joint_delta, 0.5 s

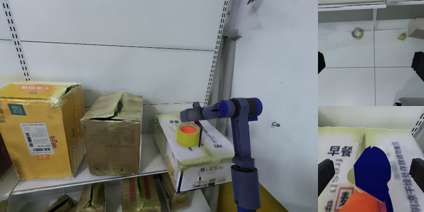R joints -29 93 87 -108 -8 95 -2, 739 -292 222, 84 -7 -53, -3 -100 9, 70. L joints 74 88 -79 -83 10 45 -17, 485 445 -346, 61 3 -79, 2 -100 -2, 82. Base. Head -11 24. Camera 162 -11 538, 90 -19 -40, -18 -98 6

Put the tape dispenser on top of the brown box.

R493498501506502488502494 B500500500 E500500
